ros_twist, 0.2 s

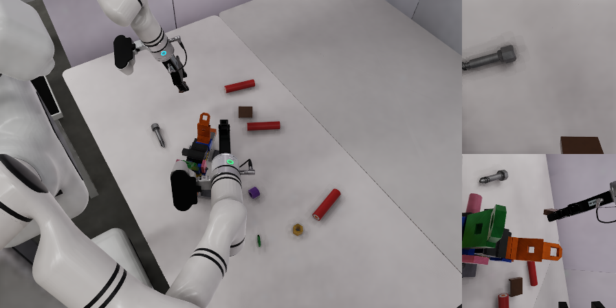R 396 -30 205, 45 82 -35, 17 31 94, 28. L 420 245 114, 33 6 -94, 35 92 18, 41. Camera 115 -540 935, 29 50 -82, 86 -51 0

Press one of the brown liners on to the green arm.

right_twist: {linear: {x: 0.003, y: -0.002, z: 0.001}, angular: {x: 0.01, y: 0.00, z: -0.01}}
right_gripper: {position: 0.027}
left_twist: {linear: {x: -0.074, y: -0.074, z: 0.038}, angular: {x: 0.14, y: 0.25, z: -0.66}}
left_gripper: {position: 0.029}
